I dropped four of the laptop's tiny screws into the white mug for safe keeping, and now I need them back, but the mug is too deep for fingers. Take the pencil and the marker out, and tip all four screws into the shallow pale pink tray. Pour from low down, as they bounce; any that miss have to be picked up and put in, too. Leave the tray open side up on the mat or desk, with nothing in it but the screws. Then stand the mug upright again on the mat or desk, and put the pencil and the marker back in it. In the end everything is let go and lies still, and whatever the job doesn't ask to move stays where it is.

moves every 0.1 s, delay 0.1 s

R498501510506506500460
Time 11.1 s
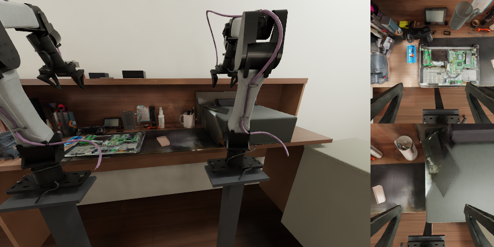C518 R548504430495588547599499513090 L372504405494588547599500513090

R495502520512511501460
R488506526518516502461
R483505530523519503481
R480506533527522503490
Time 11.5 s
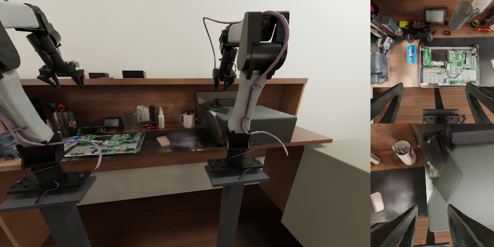C518 R544509434498585552600498506038 L372504405494588547599500513090

R479505536529524504500
R489497530524520504500
R489495530525521505500
R488496531527522505500
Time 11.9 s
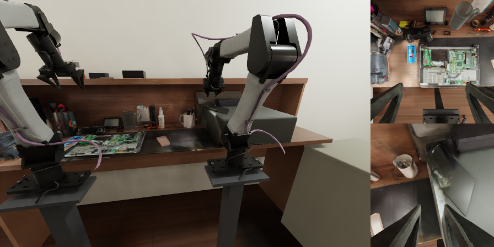C518 R535517439505576564600498495033 L372504405494588547599500513090

R488498524522517504500
R486500525522518505500
R485500529525520505500
R487502524521517504500
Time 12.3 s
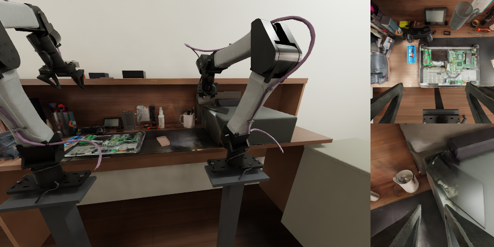C518 R530521446515562577598503479033 L372504405494588547599500513090

R484506523521518505500
R485502525524520506500
R488500522522518505500
R485506520522518505500
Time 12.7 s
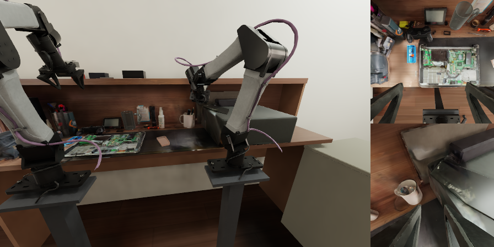C518 R523528453524550583594507468033 L372504405494588547599500513090

R485504521524519505500
R488501517521516505500
R486506517521517505500
R486505518523519505500
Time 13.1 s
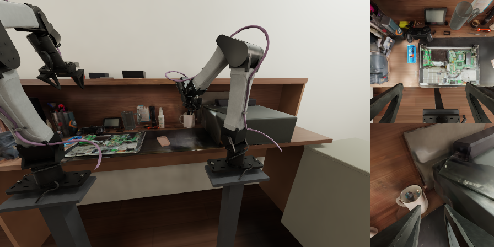C518 R516534458534538586590513458033 L372504405494588547599500513090

R488502515519516504500
R484503516520516504500
R484497517522517506500
R484496516521515506500
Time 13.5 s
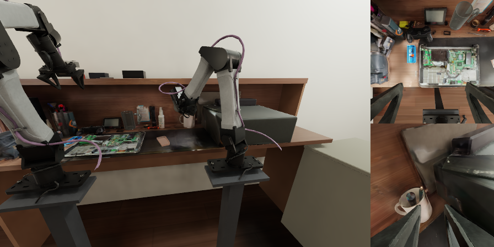C518 R511541463545526585584519450033 L372504405494588547599500513090

R485502512517513504500
R490501509515512503500
R490500510514511503500
R490502507511510502500
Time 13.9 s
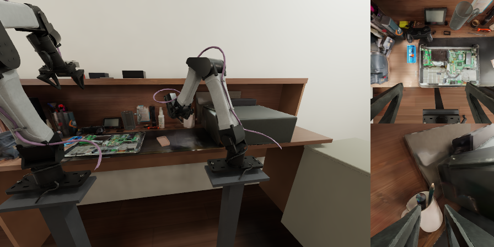C518 R506545468553515583578529445033 L372504405494588547599500513090

R492501504509508501500
R493500503507506501500
R495501502504505500500
R495502502503504499500
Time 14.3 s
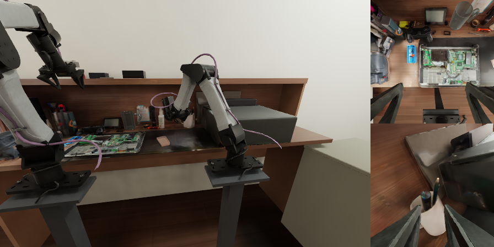C518 R504547470558509581575534443033 L372504405494588547599500513090

R494504502502503499500
R494506502501503498500
R494506501500502498500
R495503500
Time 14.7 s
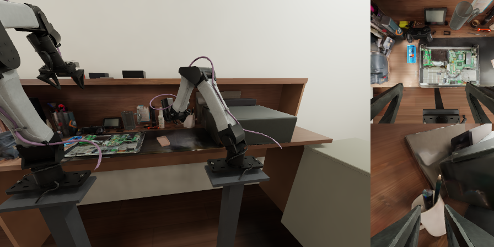C518 R502548472559508580574535442033 L372504405494588547599500513090

R497501499
R498501499
R498501499
R498501499
R498501499
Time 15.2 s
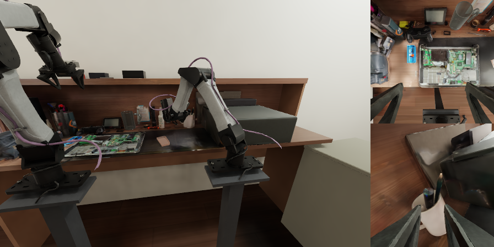C518 R502548472559508580574535442033 L372504405494588547599500513090

hold
hold
hold
hold
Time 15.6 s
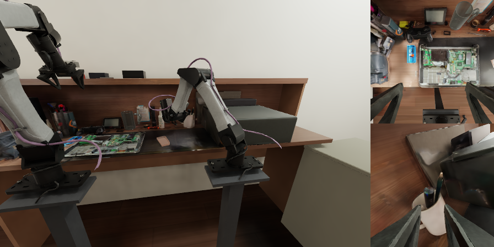C518 R501548472560507580574534441033 L372504405494588547599500513090

R501500505
R501499510499499499500
R504499516
R506499519
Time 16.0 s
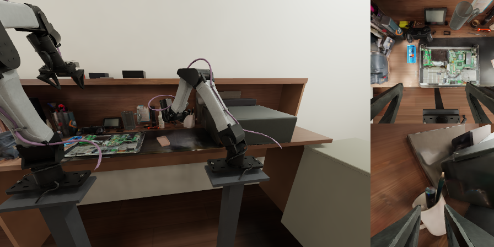C518 R501548472560507580574533441033 L372504405494588547599500513090

R509499520
R506499515
R504499512
R503500510
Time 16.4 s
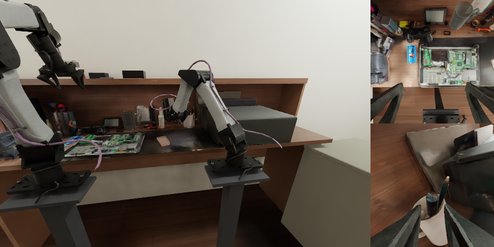C518 R503548477561507579573533440033 L372504405494588547599500513090

R505501511
R507501512
R506501511
R505500509
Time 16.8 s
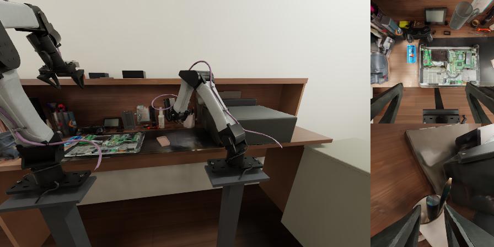C518 R505548479561507579574532441033 L372504405494588547599500513090

R504500509501499501500
R503500507
R503500506
R502500504500499501495
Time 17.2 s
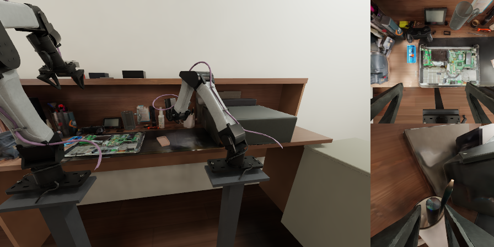C518 R505548480561507579574532440033 L372504405494588547599500513090

R502499504500499501495
R502500504500499501492
R502500504500499501492
R502500504500499501492
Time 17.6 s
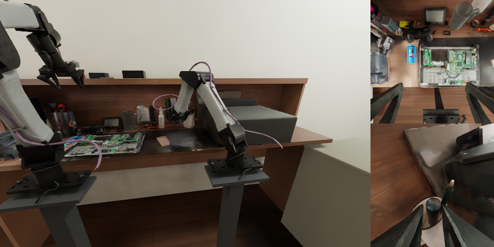C518 R506548480561507579573532440024 L372504405494588547599500513090

R501500503500499501492
R499500501500499500492
R499500500500499500495
R499500500500499500495
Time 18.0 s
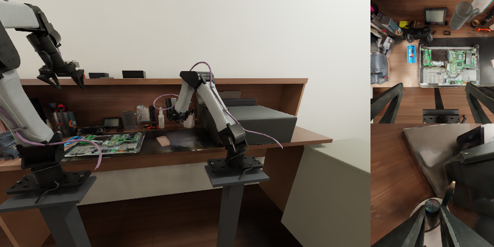C518 R506548481561507579574533441019 L372504405494588547599500513090

R501494498502499501506
R502488496503499502500
R506477492506500503500
R509465488508500505500
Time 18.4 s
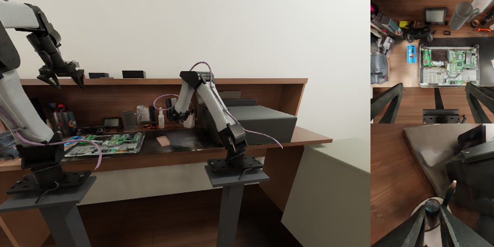C518 R506549481560507580574534442019 L372504405494588547599500513090

R511455484511501507500
R512446483515501509500
R513447482516501510500
R514452480516501510500
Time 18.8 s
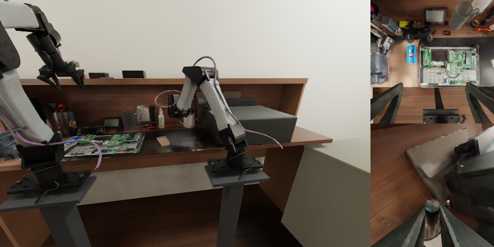C518 R509540478559504581573542445019 L372504405494588547599500513090

R514456477514501509500
R514457475514500508500
R509460467507498503500
R504464460501495498500
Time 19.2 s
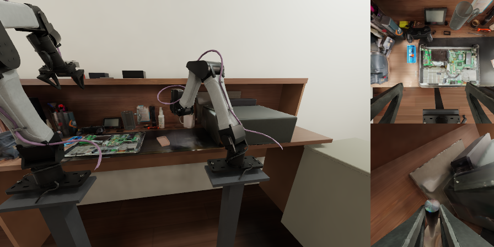C518 R513530472559498581570552451019 L372504405494588547599500513090

R498467457496493495500
R494471455492489492500
R495478456489488489500
R497489469490491490500
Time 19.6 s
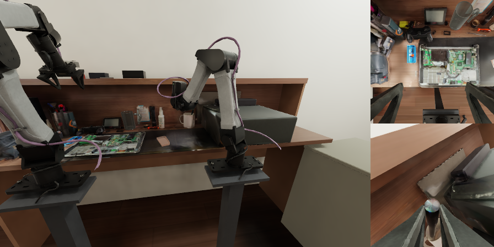C518 R512519459551498586575549456019 L372504405494588547599500513090

R495499479488489489500
R493508486485487486500
R493513487482484484500
R492512488482483484500
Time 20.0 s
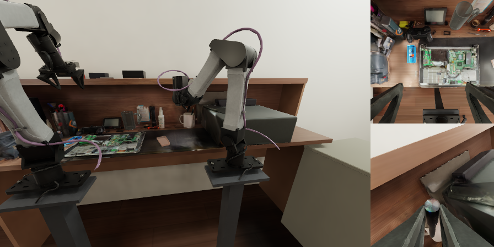C518 R511517453542504591584536460019 L372504405494588547599500513090

R493514490482483484500
R493518491481483483500
R494519491481483482500
R494517490481482482500
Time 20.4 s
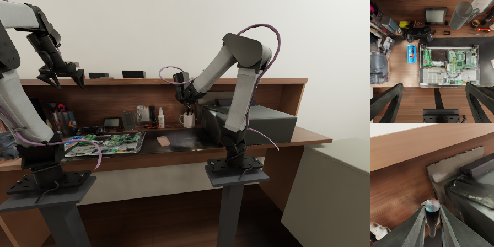C518 R508519451527515595594519471019 L372504405494588547599500513090

R495515490482483483500
R496513491482483483500
R495510491483483484500
R494507492484483484500
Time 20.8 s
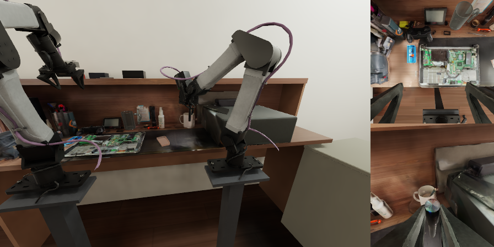C518 R507525448514531594599499485019 L372504405494588547599500513090

R494504492484483485500
R495504491485482485500
R495503491485482485500
R495504490485482485500
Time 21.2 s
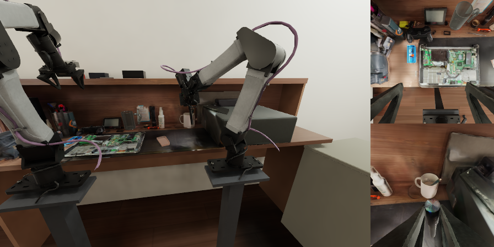C518 R506528447505546589599483503019 L372504405494588547599500513090

R495503491485482485500
R495503491485482485500
R495507491485483485500
R495511491484483484500
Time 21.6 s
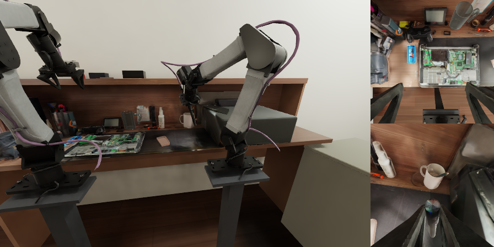C518 R504529445498559580594473523019 L372504405494588547599500513090

R494517491483483484500
R495519491483484484500
R494521491483484484500
R493523491483485485500
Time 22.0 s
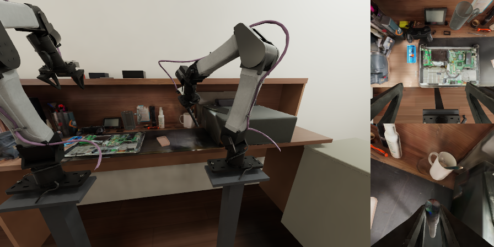C518 R502535443496573568584466542019 L372504405494588547599500513090

R493527491483486485500
R493530491482486485500
R493531491482486485500
R492531490482486485500
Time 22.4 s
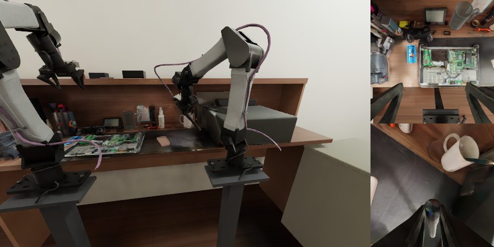C518 R500543442499584554574464557019 L372504405494588547599500513090

R492531490482486485500
R493531489481486485500
R492531488481485485500
R492531487481485485500
